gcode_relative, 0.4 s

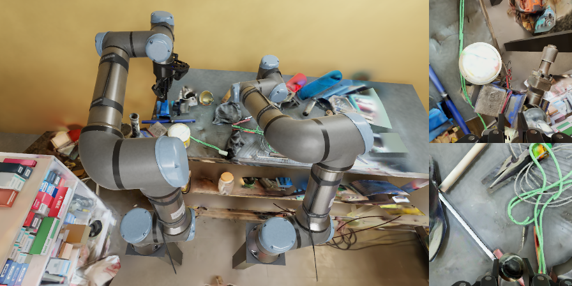R 626 -213 122, 0 0 -100, -97 22 0, 28. L 484 214 335, -25 10 -96, -91 31 27, 18. Camera -167 -18 1088, 51 1 -86, 6 -100 2

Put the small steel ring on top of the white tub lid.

T1 G91 G1 X-40.0 Y88.6 Z17.1 A0.0 B-0.1 C11.5 S0.0
T2 G91 G1 X-45.2 Y55.3 Z45.3 A-6.3 B-19.1 C8.7 S17.3
